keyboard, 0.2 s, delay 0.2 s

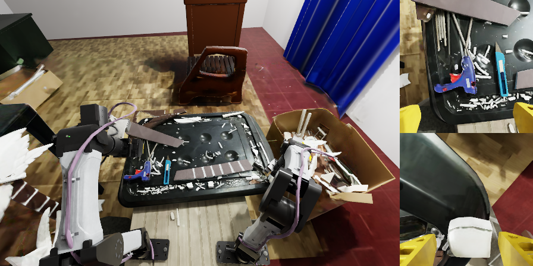R 326 725 320, 0 100 -1, 62 -1 -78, 55. L -277 501 343, 1 87 49, 100 -1 -2, 79. Camera 754, -1 77 64, 100 2 0

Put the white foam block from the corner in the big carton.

R> d3 r4 w2 i1 l1
